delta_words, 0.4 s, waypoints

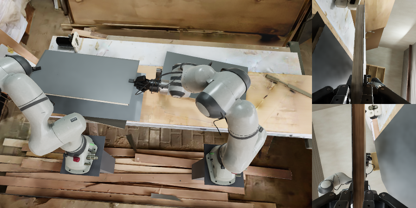R -129 1101 578, -98 1 17, -2 98 -19, 20. L -687 1100 656, 92 11 37, 4 -98 20, 20. Camera 1274, 1 93 37, 100 -2 0

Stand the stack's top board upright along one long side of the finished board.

R right 145 up 19 away 37 tipnear 15 cw 13 tipright 1 close 19 L right 147 up 26 away 45 tipnear 15 ccw 2 tipleft 3 close 20
